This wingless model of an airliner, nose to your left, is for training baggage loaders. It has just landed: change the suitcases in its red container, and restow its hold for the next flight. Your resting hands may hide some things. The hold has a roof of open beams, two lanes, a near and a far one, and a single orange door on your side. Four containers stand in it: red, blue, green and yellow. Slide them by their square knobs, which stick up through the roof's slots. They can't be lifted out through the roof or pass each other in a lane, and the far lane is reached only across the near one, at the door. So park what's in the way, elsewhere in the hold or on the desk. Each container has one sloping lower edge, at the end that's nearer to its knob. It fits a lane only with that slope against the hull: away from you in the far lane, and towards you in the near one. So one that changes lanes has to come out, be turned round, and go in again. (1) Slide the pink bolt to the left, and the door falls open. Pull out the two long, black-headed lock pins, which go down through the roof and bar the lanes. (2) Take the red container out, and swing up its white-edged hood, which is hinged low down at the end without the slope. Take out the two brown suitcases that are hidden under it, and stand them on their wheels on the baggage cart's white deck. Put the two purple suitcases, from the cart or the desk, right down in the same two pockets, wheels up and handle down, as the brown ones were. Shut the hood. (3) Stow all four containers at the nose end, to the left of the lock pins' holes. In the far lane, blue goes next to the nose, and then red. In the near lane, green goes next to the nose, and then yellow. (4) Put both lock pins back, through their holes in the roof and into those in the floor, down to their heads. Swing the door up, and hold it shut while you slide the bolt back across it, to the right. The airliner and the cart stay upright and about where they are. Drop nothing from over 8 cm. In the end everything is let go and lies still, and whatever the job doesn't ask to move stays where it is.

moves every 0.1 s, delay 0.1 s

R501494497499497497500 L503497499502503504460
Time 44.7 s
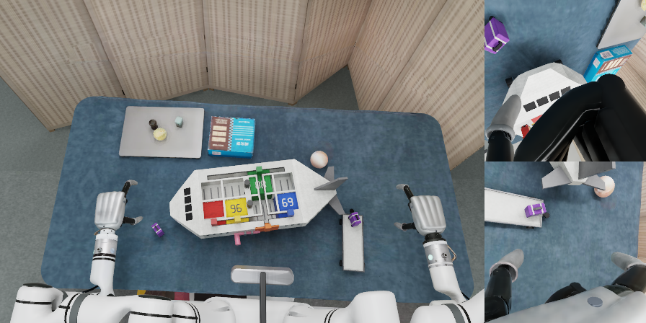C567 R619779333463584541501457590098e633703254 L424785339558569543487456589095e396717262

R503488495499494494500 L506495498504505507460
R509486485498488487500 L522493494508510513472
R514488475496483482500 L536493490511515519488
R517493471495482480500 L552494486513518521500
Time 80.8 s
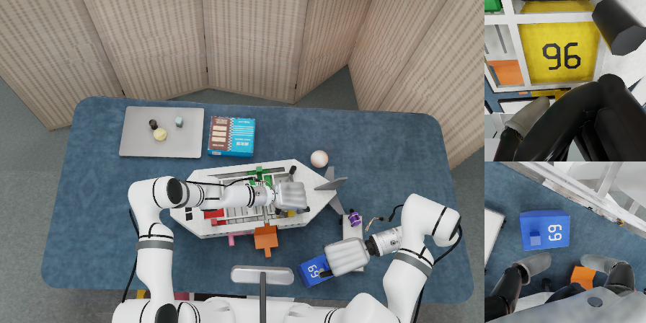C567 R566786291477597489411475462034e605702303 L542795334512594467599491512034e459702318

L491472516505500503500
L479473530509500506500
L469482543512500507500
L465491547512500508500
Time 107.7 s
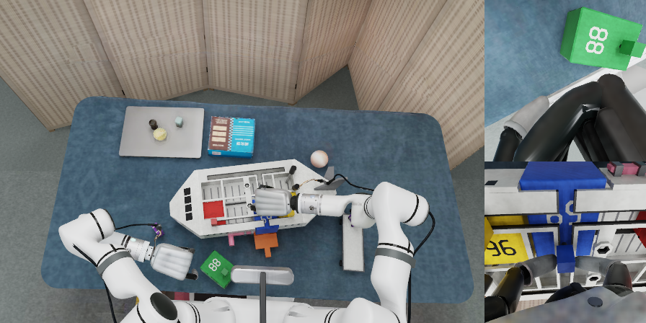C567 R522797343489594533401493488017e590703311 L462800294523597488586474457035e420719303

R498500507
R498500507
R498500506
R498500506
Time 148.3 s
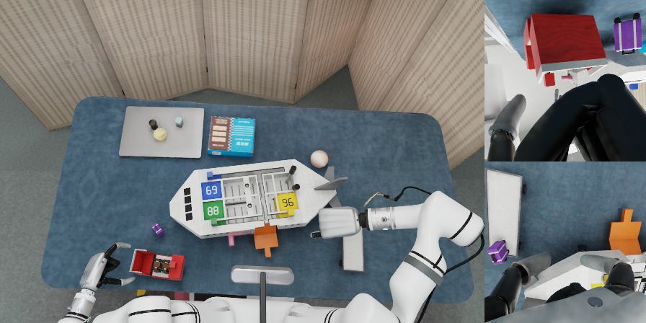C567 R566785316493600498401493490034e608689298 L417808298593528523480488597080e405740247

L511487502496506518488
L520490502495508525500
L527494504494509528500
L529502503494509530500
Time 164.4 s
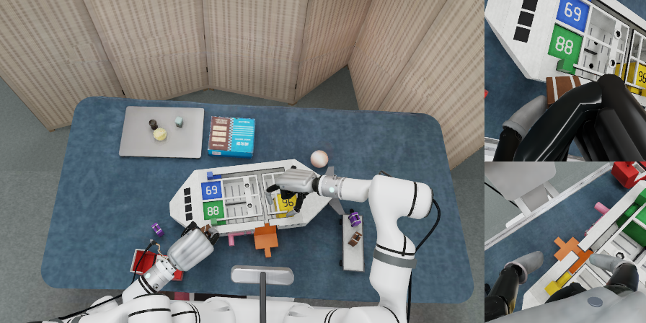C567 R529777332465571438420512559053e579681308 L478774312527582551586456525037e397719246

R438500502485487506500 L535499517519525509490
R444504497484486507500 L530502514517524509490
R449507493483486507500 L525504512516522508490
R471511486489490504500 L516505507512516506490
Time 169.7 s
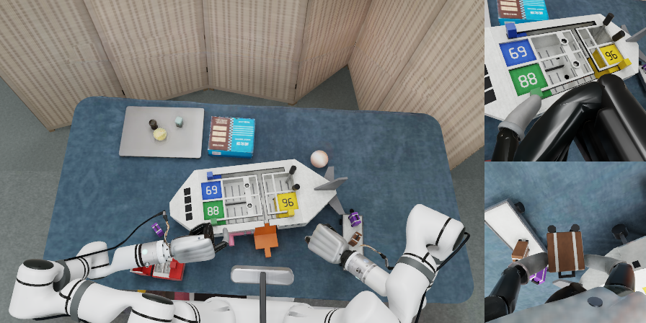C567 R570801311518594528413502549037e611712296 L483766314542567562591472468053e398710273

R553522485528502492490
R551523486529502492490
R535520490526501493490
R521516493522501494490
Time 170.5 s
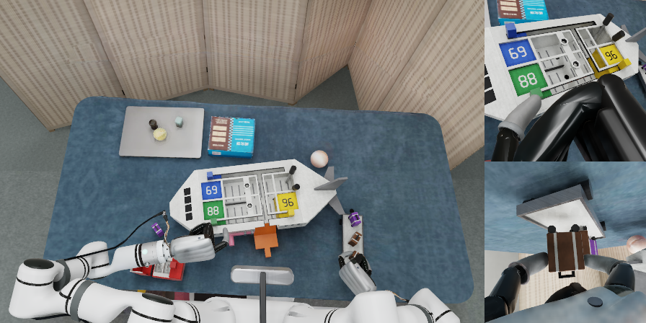C567 R596816304535560572413491549037e617747256 L483766314542567562591472468053e398710273

R500507500500501499526
R500502500500501499526
R500501500500500500517
R501501501500500500506
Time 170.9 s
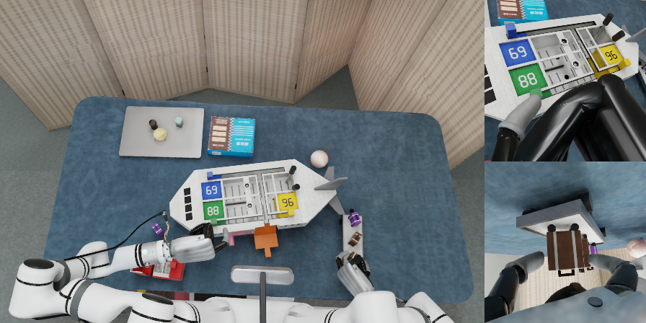C567 R596818303535559572413492549051e615749255 L483766314542567562591472468053e398710273

hold
hold
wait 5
R500485500 L498500501496500501500
R500471500499500501500 L496499501491499502500
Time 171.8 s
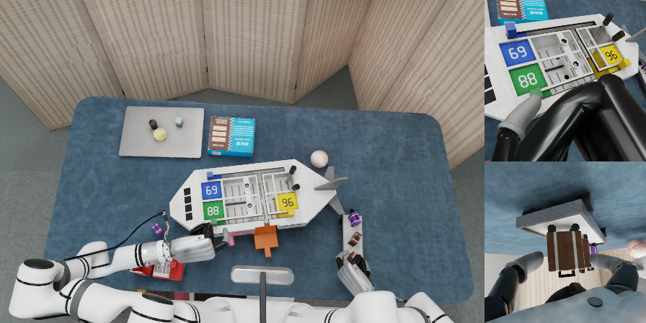C567 R596817303535559572413492549052e616748256 L483766314542567561591472469053e398709273

R503472507490504512500 L487499503483498503500
R504480514482508522500 L479498504477497504500
R507485521480509523500 L473495506474497505500
R508489525480509522500e511462524 L470495506472497506500
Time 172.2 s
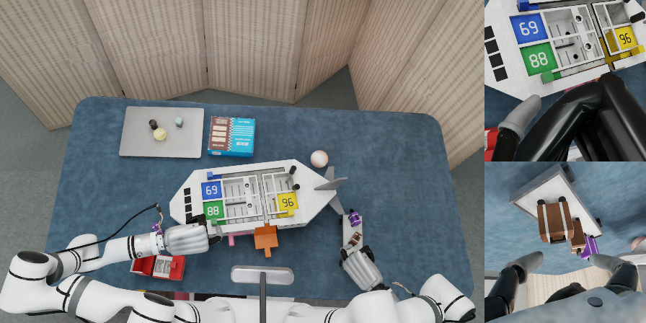C567 R596809306524579557421481559052e623736265 L477765315537584539593469480053e399698275

R509492528480509523500e507463522 L471496508475497506500
R509493529480509523500 L474496507477497505500
R509495530481509522500 L484497504483498504500
R509496530481509522500 L492498503490499503500
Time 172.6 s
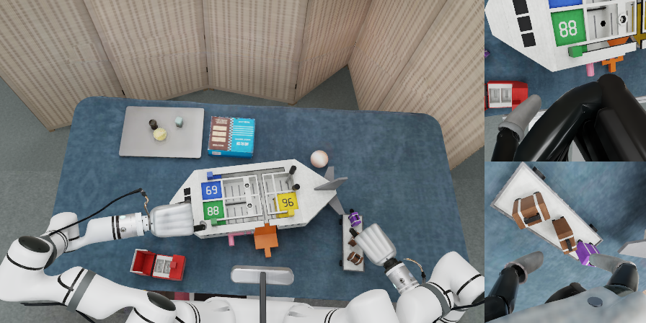C567 R598807315499595532437475574052e626723274 L467764317529595508596471495053e403686279

R509499530480509522500 L497500501495500501500
R509500530480509521500 L498500502
R507502528481508521500 L500500500
R506504527481508522500
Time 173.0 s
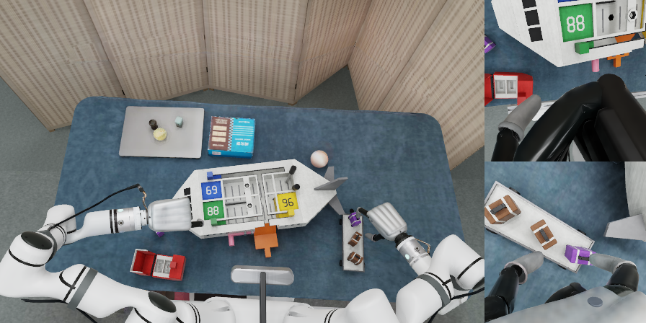C567 R601806327460591502462481590052e623716282 L465763319526597500597474498053e405684280

R503509521481508521500
R501512517482507520500
R497514508488504513500
R496517500494501505500
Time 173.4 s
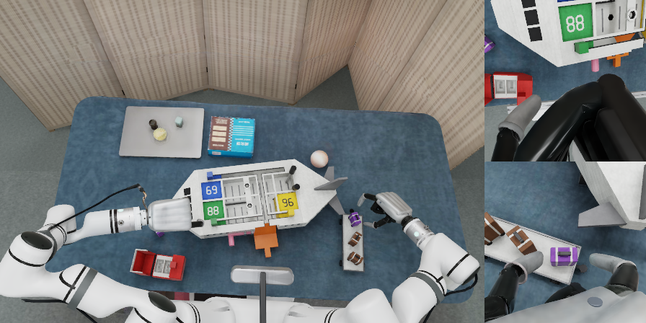C567 R602809336431572488478494597052e621722284 L466763318526597500596474498053e405684280

R496510497497500502500
R499504498
hold
hold
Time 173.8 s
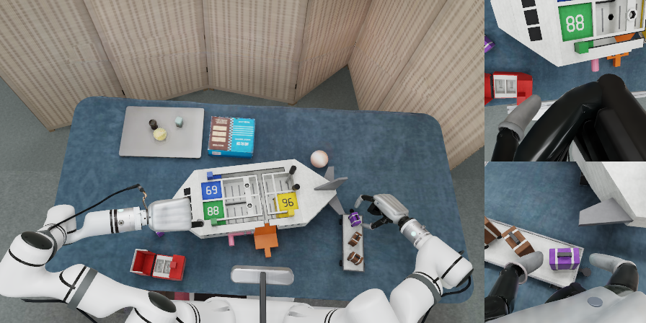C567 R601812335429569486479497598052e620726283 L466763318526597500596474498053e405684280

hold
R498505499
R496511498
R494515497
R494515498
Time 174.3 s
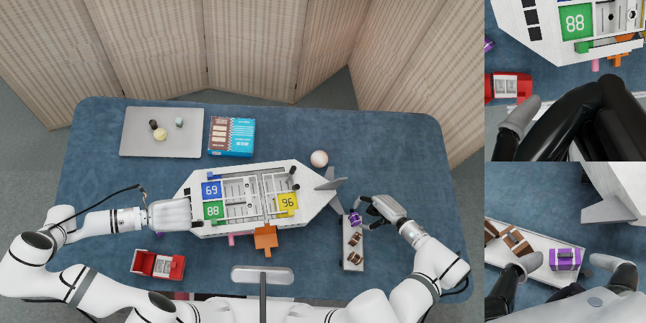C567 R600814335429569486478497598052e619728283 L466763318526597500596474498053e405684280

R496509500500501501460
R498503500500501501460
R500500501500500500468
R500500500500500500468
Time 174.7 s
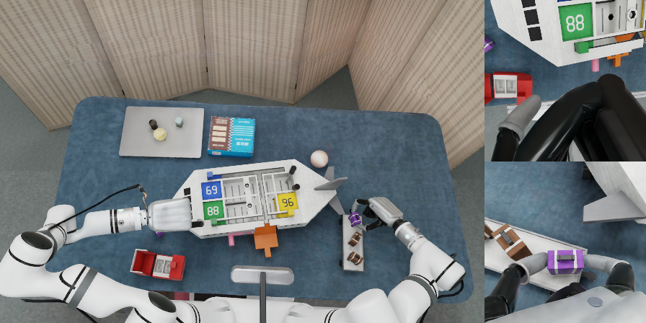C567 R598818335429569486479497598037e618731282 L466763318526597500596474498053e405684280

R500500500500500500468
R500489500 L501500501496499501500
R500478500 L502499501491498501500
R493459500511496497490 L508498506484496501500
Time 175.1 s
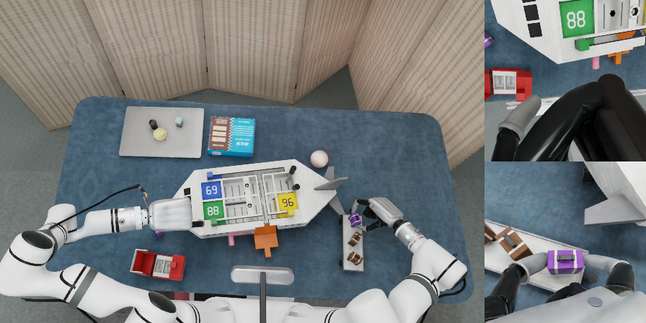C567 R598816334429569486479498598037e619728283 L466764318526597495597474500053e406683281

R484448497520492494490 L513499510478494502500
R468447495526490495490 L519499515475493502500
R457454492530488494490 L523500517473492502500
R447464487530488495490 L527501518473493503500
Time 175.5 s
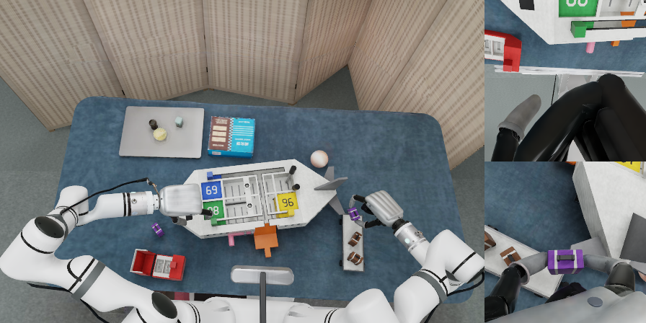C567 R592800334438578498467476591037e622717284 L471763321525591467597479516053e410680287

R445470487530488495490 L528502517473493503500
R442478484529488495490 L529504517473493502500
R441481484529487495490 L529506517472493502500
R439484483529487495490 L530508516472493502500
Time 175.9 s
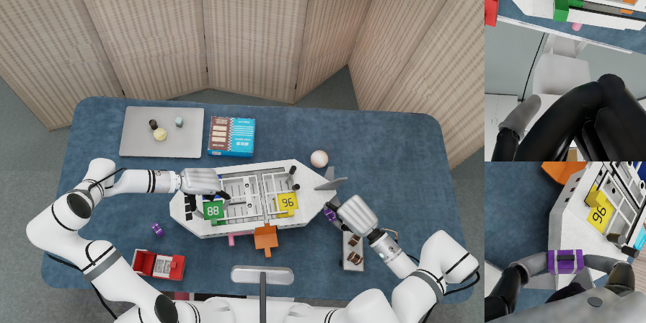C567 R567787329448581528444443561037e620722285 L484764328528566431593498536053e422682300

R439487484529487494490e486525503 L531509514472494502500
R439490483529486494490e484524504 L531510512472494501500
R441492484530486494490 L531512510472494501500
R443495484529486494490 L529516507472494502500
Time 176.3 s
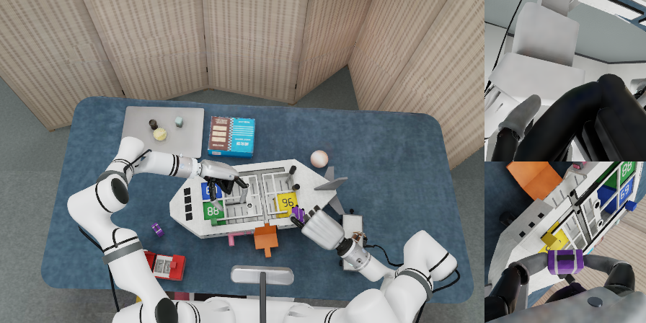C567 R546782325451571550429434525037e614731287 L495767334535537414589517543053e433691311

R445496485529487493490 L529519505472494501500
R453498487528488493490 L525524500473494501500
R460500488527488493490 L521528494475495501500
R476501493520491495490 L514520487485498500500
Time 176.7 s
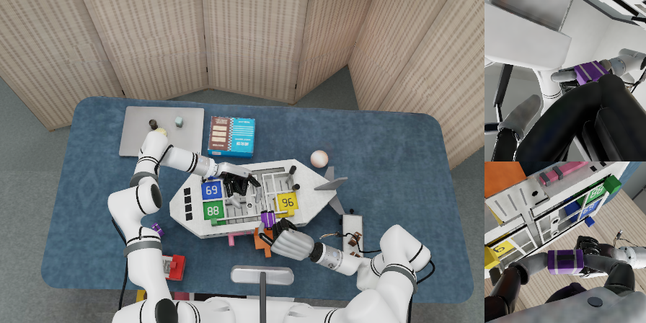C567 R522780321448549570420444479037e603738293 L508776337547496412581541541053e447713317

R488501496513493497490 L510511480495501499500
R496500499506497498490 L504501493
R498499499 L502497503
L501498503
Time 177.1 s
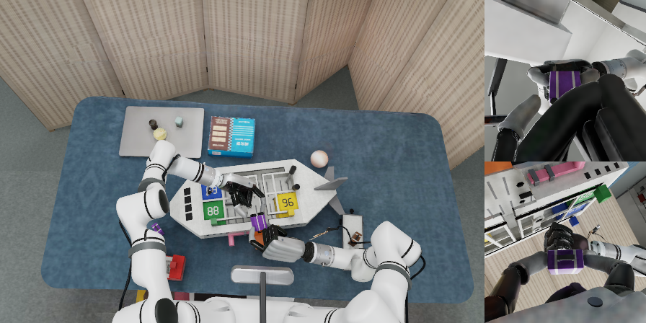C567 R517781319445541573419453465037e599739296 L511780332548488413581546537053e449719316

L501498501
L501498500
L501498500
hold
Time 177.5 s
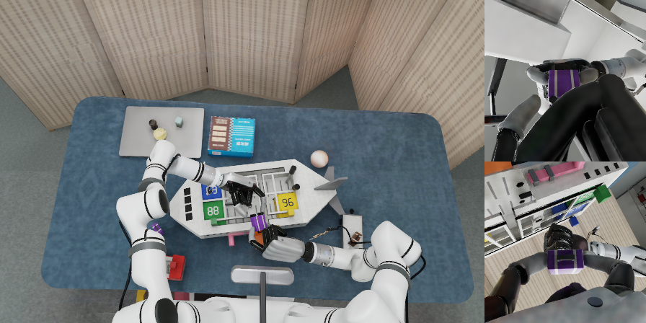C567 R517781320445541573419453465037e599739296 L511780332548488413581545538053e449719317

hold
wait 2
L503499495
L506498490499500500500
L508497489
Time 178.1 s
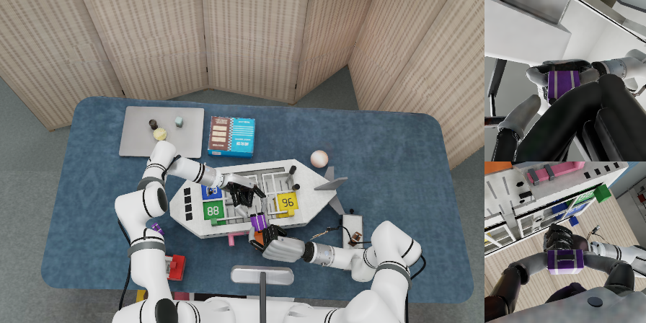C567 R517781320445541573419453465037e599739296 L512780330547488413581545538053e449717317

L508497489499500499500
L504498494499500499460
L501500499500500500460
L500500501500500500468
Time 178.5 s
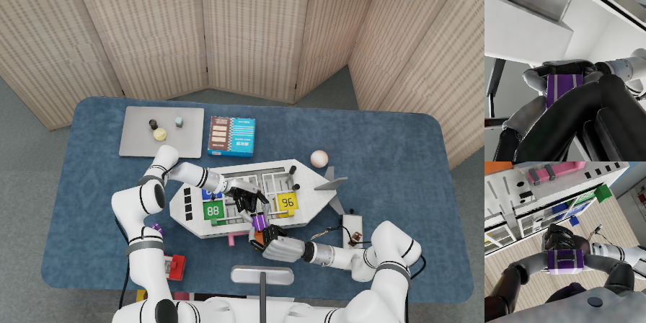C567 R517781320445541573419453465037e599739296 L514779327547486413582545537036e448713317

L500500501500500500468
L500501501500500500468
hold
hold
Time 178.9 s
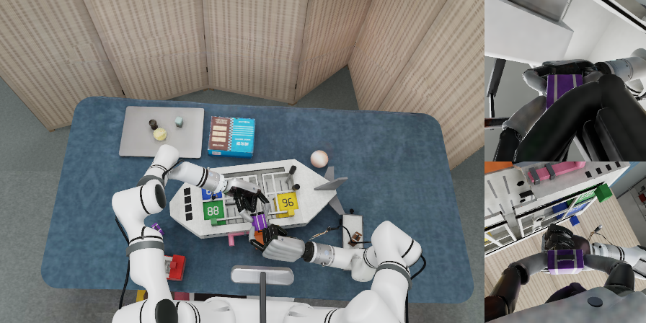C567 R517781320445540573419453465037e599739296 L514779327547486413582545536036e449713317

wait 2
R499500499500500500526
R499500499500500500526
R500500499500500500517
R501501502500500500506
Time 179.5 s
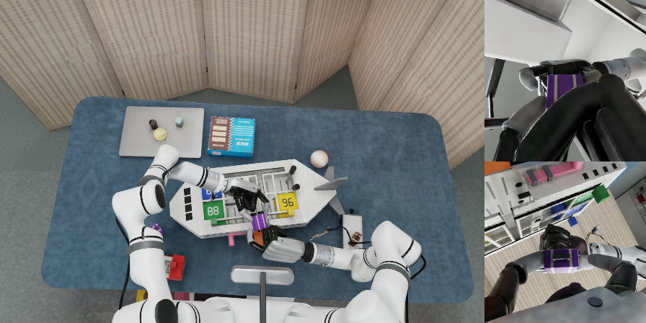C567 R517780319444540573419453464051e599739296 L514779327547486413581545537036e449713317

R501501502
hold
hold
R505497495
R509494489
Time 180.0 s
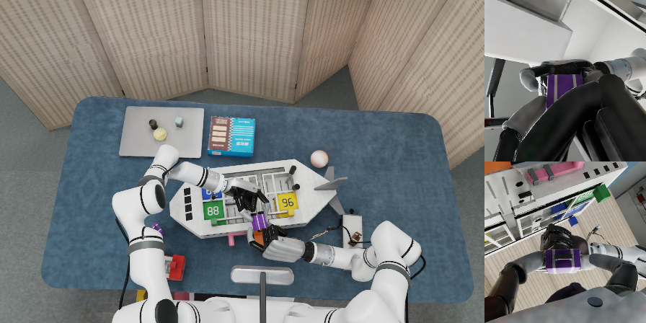C567 R517780319444540573419453465052e599739296 L514779327547486413582545537036e449713317

R512493487
R513493487
R516491493
R518489498
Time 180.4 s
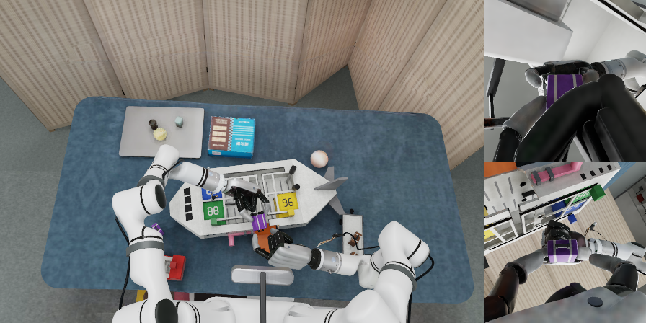C567 R521777314444540573419453464052e603736295 L514779327547486413582545537036e448712317

R520487501 L493497498504498503490
R520488501 L487495497507495506490
R512493501 L468492497512492509490
R504498500 L451492493515491510490
